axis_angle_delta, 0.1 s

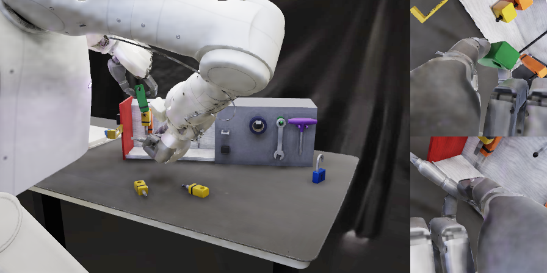R 379 -100 82, 38 92 -10, 34 -4 94, 10, tips -39 -91 192, -37 -105 191, -23 -77 97, -3 -80 91, 15 -86 82. L 400 -43 202, 46 27 -85, 54 -84 3, 23, tips -41 83 196, -41 114 196, -20 77 100, 0 78 93, 19 82 85. Camera -416 -695 397, 84 46 -29, 48 -87 0

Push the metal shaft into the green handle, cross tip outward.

right position: 0.0 0.8 0.0; rotation: 0.51 0.67 -0.53 15.2; gripper: 0.0; thumb: 0.0 0.0 0.0; middle: 0.0 0.0 0.0; little: 0.0 0.0 0.0
left position: 0.0 0.0 0.0; rotation: -0.03 0.85 -0.52 0.1; gripper: 0.0; thumb: 0.0 0.0 0.0
